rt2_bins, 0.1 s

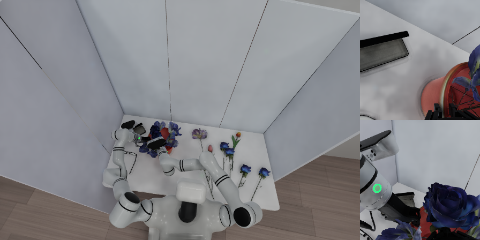R 442 188 232, 73 29 -62, 42 -91 7, 2. L 474 269 157, 34 -31 -88, 16 -91 38, 21. Camera -92 32 1361, 53 2 -85, 5 -100 1

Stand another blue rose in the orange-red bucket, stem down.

0 128 128 128 128 128 128 255 128 128 128 128 128 128 255
